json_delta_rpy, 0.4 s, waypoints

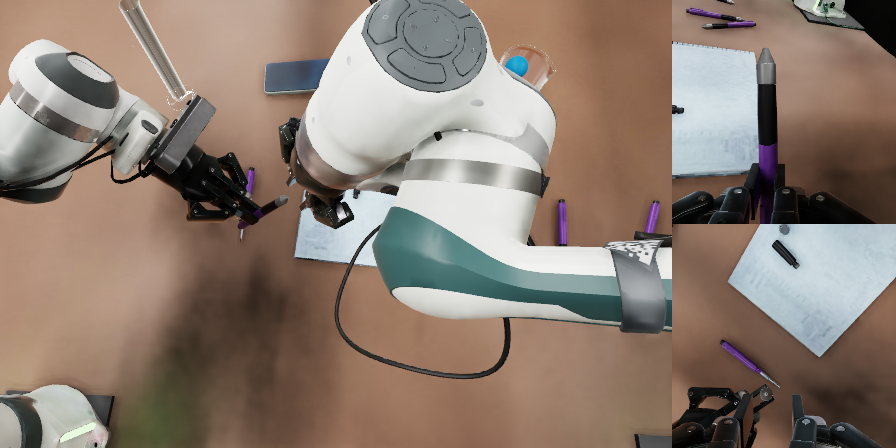R 340 148 222, 13 28 -95, -80 -54 -27, 32. L 348 237 104, -35 -76 -54, -94 25 25, 14. Camera 111 90 748, 33 2 -94, 6 -100 0

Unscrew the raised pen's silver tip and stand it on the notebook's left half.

{"right": {"position": {"x": -0.1, "y": 0.1, "z": 0.0}, "grip": 0.37}, "left": {"position": {"x": 7.5, "y": -29.5, "z": 2.3}, "rotation": {"roll": -14.1, "pitch": -6.1, "yaw": -4.4}, "grip": 0.00}}
